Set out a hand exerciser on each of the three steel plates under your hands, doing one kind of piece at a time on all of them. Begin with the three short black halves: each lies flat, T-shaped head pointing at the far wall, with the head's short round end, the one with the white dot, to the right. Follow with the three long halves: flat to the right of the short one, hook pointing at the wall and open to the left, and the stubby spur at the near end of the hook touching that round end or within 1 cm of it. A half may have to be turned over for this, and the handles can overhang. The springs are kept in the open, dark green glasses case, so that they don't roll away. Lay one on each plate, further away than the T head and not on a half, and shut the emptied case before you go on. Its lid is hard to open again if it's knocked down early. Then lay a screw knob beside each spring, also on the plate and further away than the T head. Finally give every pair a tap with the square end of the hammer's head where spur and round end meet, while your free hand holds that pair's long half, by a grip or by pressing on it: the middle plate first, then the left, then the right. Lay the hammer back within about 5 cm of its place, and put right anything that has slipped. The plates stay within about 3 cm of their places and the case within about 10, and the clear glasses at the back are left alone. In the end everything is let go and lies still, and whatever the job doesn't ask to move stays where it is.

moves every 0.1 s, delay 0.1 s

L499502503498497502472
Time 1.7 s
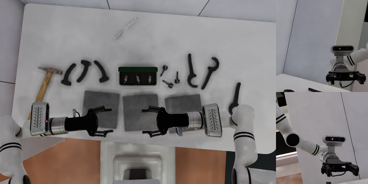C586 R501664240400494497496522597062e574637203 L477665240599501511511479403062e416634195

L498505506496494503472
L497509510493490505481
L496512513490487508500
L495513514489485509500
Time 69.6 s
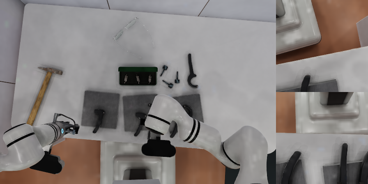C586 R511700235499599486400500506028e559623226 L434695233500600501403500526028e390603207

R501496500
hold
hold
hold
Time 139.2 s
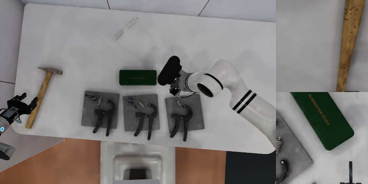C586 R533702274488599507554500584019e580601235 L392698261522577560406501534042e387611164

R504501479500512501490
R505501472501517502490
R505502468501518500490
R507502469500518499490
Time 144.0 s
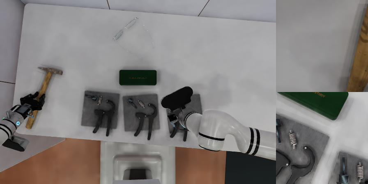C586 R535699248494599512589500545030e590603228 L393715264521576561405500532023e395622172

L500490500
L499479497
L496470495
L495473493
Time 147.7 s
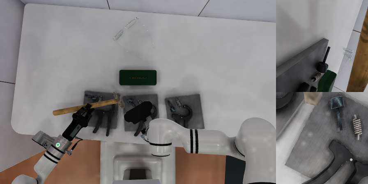C586 R511712232500600501586500551000e563616232 L456694251556529578487411543023e428635151

L537493496513513508490
L537493495512514507490e493502508
L534494495510513506490e490501507
L522495497507508504490
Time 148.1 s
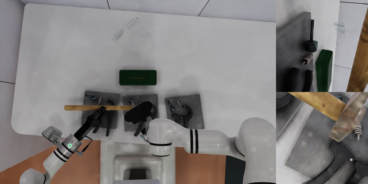C586 R511712232500600501586500551000e563616232 L470692249567523571504404527023e428636154

L517497498506506503490
L518496498506506503490
L519495497505507502490e493500504
L516495497505506502490e490499504
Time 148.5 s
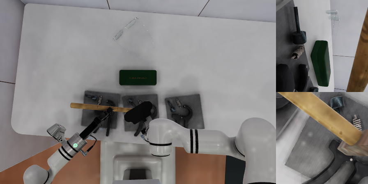C586 R511712232500600501586500551000e563616232 L475691249571521568511402519023e427636156

L511497498504504502490
L508498499502502501490
L509498499502503500490
L510497498503504500490e493499504
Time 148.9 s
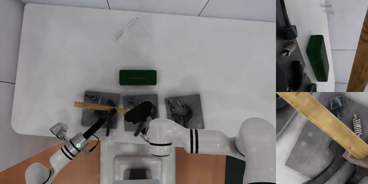C586 R511712232500600501586500551000e563616232 L477691248572521566515402515023e424636157

L511496498503504501490e492499503
L510497498502503501490
L507497499
L505497499
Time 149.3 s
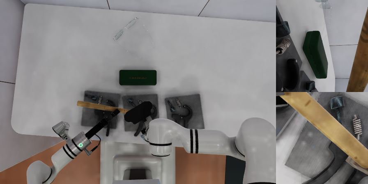C586 R511712232500600501586500551000e563616232 L480691248574521564517402511023e423636158

L504497499
L504497499
L504497499
L504498499
L503498499
hold
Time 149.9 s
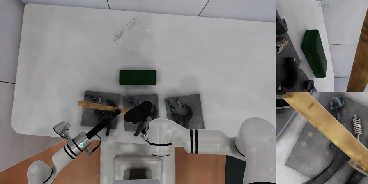C586 R511712232500600501586500551000e563616232 L481690248575520564517402511023e423636158

hold
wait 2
L500511500
L500520500
L499518502
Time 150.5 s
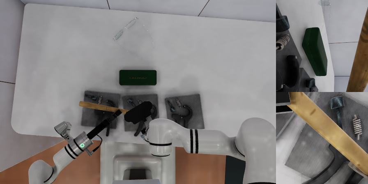C586 R511712232500600501586500551000e563616232 L481694247575520563517402511023e424637160

L500507502
L501504500
L501497499
L501491499
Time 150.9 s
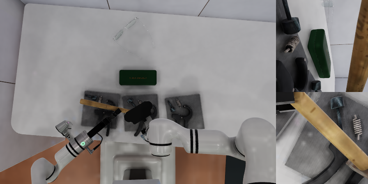C586 R511712232500600501586500551000e563616232 L481694248575519564516402511023e423637162

L500484498e488492486
L498482499e485491485
L497489499
L497498500
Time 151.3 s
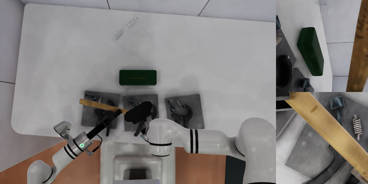C586 R511712232500600501586500551000e563616232 L482688248575519563516402510023e421635158

L498502500
hold
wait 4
R499498499 L494500500
R499495499 L489500500500499501490
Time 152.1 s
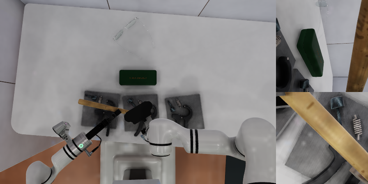C586 R511712232500600501586500551000e563616232 L481688248575520563517402511023e420634157

R491491499498502501500 L479499500501497502490
R482489499496503502500 L472498499501496503490
R474490498495504504500 L467498498501495504490
R469492495495505505500 L468497498501496503490
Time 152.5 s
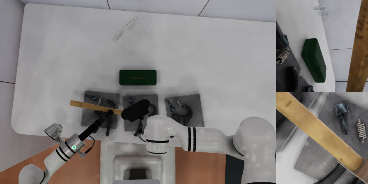C586 R507709231498600497588504548000e561615233 L472688247572522566520403511023e418633155

R466495495495506507500 L468497498501496503490
R464496495494506509500 L467498499502495503490
R465497496494505510500 L467499498502495503490
R465499495494506511500 L468498498501496503490
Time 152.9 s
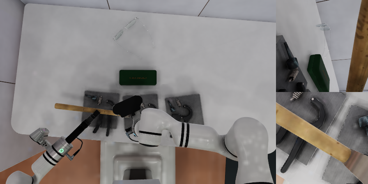C586 R491707231484598490590518539000e557617232 L458687247566523572523403510023e414630152

R465500494494506512500 L468498498500496503490
R466500495494506512500e499505496 L467498498501495503490
R466501496494505512500e498504497 L468498498501495503490
R470501497495504511500 L472499498501496503490
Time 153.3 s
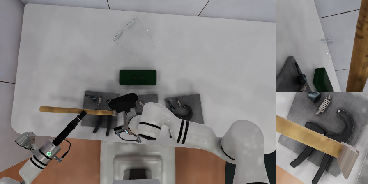C586 R479707229469594485589534531000e556619230 L447686247561525575527404510023e412628150

R478500497497504508500 L480498499501498503490
R482500497497503506500 L487499499
R484501498497502505500 L491498500500499501490
R485500498497502505500 L492499501e503501499
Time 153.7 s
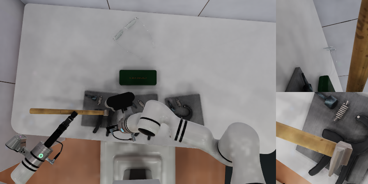C586 R470708229458589483585545526000e555622228 L440686246558527577529405511023e411627150

R487500497498502504500e498498502 L493499501501498501490e504502499
R491500498499502503500e499495504 L495500500
R494500500 L498500500
R496502502499501502500
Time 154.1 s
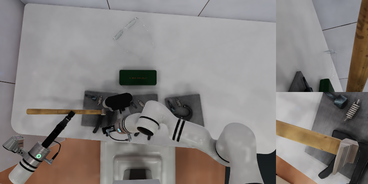C586 R466709228454587482584549523000e554622228 L438686246557526578530405510023e411627149

R495504500
R496504499
R498503499
R499502500e499495504
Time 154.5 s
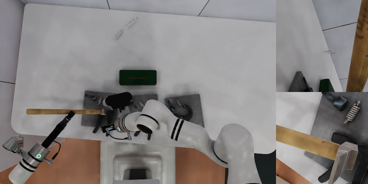C586 R465711229452586482583551523000e553622227 L438686246557527578530405510023e411627149

R499502500e499494506
hold
R503501500
R503501500
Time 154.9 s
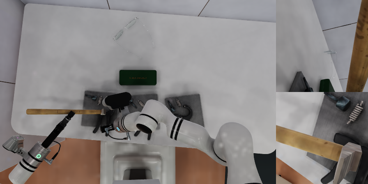C586 R464710228451585482583552522000e552621228 L438686246557527578530405510023e411627149

R503502500
R503502500
R503501500
R503501500
R503502500
R503502500
R503503500
R503503500
R503503500
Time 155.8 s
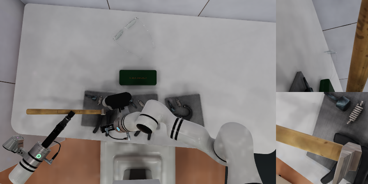C586 R464710228451585482583552522000e552621228 L438686246557526578530405510023e411627149

R503503501
R503503501
R503503500
R504503500
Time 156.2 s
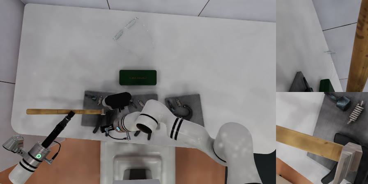C586 R464710228451585482582552522000e552621228 L438686246557526578530405510023e411628150

R504503501
R504503501
R504503501 L500511500
R504503501 L500520500
R504503501 L500518500
R504503501 L501506501
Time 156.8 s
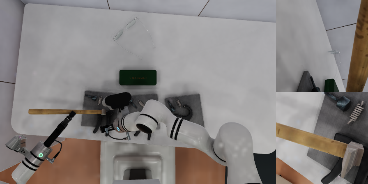C586 R464710228451585482582552522000e552621228 L437690247556526579530405510023e412629153

R504503501 L502504499
R504503501 L502497498
R504503501 L502491498
R504503501 L501484498
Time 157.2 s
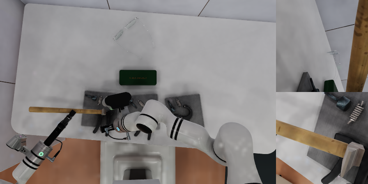C586 R464710228451585482582552522000e552621228 L438689247557526578529405510023e412629152

R504503501 L499481498
R504503501 L500489498
R504503501 L500498498
R504503501 L500502498
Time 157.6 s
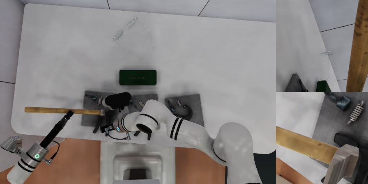C586 R464710228451585482582552522000e552621228 L438683247556526578530405510023e411626148

R504503501 L501501498
R504503501 L501501498
R504503501 L501501499
R504503501
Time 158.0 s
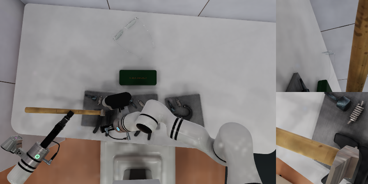C586 R464710228451585482582552522000e552621228 L438684247556526578530405510023e411626148

R504503501
R504503501
R504503501
R504500501 L505501501500501500490
R505498501 L511501501499502500490
R513496500502500501500 L522501503499504499490
R518493500503500503500 L530500504500505499490
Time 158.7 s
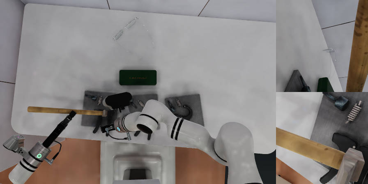C586 R465710228451585482582552523000e556621228 L442684247559527576530405511023e412627148

R527495503503501503500e537496502 L534501505500505499490
R532496504504502503500e541496499 L534500506499505499490
R536497503504502502500 L533501506499505499490
R536498503504501502500 L533501506500505499490e509508506
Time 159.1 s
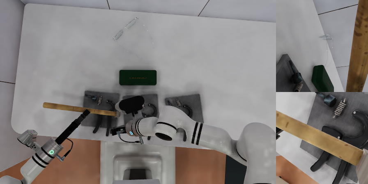C586 R477708227447584487580555525000e569620227 L455685248564527572530405510023e414629150

R535498503504500501500 L534501505500505499490e510508507
R535497502504500499500 L535500506500505499490
R535497501504500498500 L534500506499505499490
R535498501504500497500 L534501506499506499490
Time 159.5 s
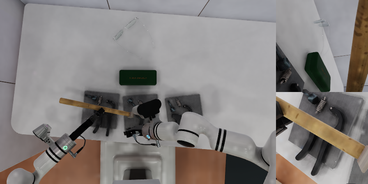C586 R488707227447584491580554528000e581618224 L467686249569527567529405509023e416631152

R536498501503499496500 L534501505500506500490
R535497501503499495500 L534501505500505500490
R536498501503499493500 L534500505500505499490
R536499500504498493500 L534500506500505499490
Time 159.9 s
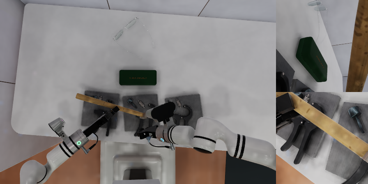C586 R502705226452587494582548531000e591613222 L481686251574528561529405508023e418633156

R536499501504497492500 L534501506499505499490
R536499500503497491500 L534501505499506499490
R535499502503497490500 L534501505499506499490
R535499503503496489500 L534501505499505499490
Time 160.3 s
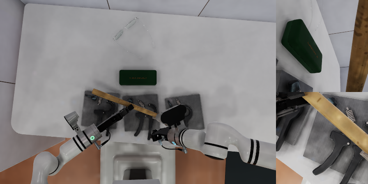C586 R517705226464593496586535537000e596608221 L496687253579528554528404507023e420636163

R535500504503496488500 L535501505500505499490
R534500504503496488500e502494502 L535501505500505499490
R534501505503495488500e501496501 L535501505499506499490e503504524
R534502505502495488500 L534500505499506499490e502503526
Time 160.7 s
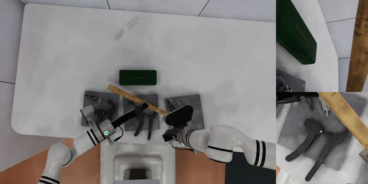C586 R529706226478597497588521542000e597604223 L508688254583527549528404506023e423638169

R533503506502495489500 L532500505499505499490
R528503507502496490500 L529501505500504499490
R521503506502497493500 L522500503500503500490
R516503507502498495500e501504497 L514499502e500500513
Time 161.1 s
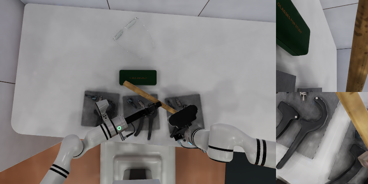C586 R541707227492600498587508548000e596603224 L519688255586527543527404506023e426640178

R514503506501498496500e502506495 L509499502500502500490e497499511
R514504504501499496500 L508499501
R510503503501499497500 L506500502
R507502502 L505500501
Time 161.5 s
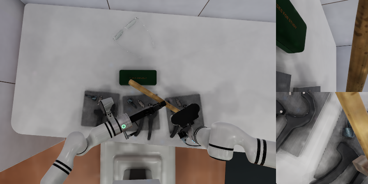C586 R547709230498600500586502550000e597604223 L523688255587527541527404505023e426640182

R505503502500499498500 L502500501e495498507
R504505502 Le493498507
R503505502e500509495
R501504501e501509494
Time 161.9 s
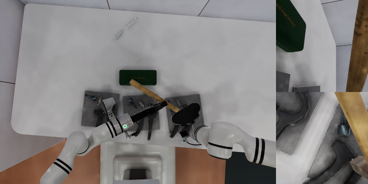C586 R549710231499600500586500552000e597605222 L524688256587527542528404505023e425639183

R501505499
R500503499
R500502500
Le496498505
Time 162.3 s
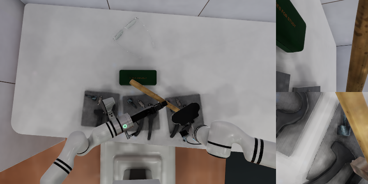C586 R549712230500600500586500551000e597607221 L524688256587527541528404505023e425639183

Le496498505
hold
hold
hold
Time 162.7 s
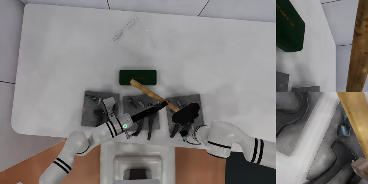C586 R549712230500600500586500551000e597607221 L524688255587527541527404505023e424639184

hold
hold
hold
L499511499
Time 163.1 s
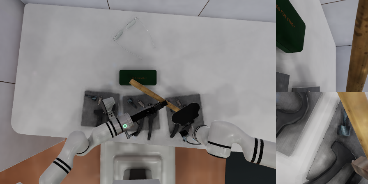C586 R549712230500600500586500551000e597607221 L524688256587527541527404505023e425639184

L498520499
L499518499
L502507499
L501505498
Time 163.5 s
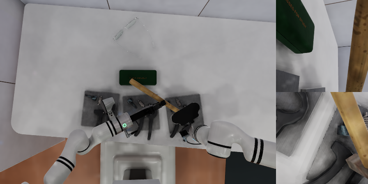C586 R549712230500600500586500551000e597607221 L523693256587526542526404505023e427640185

L501497497
L501491497
L501484497
L499480499
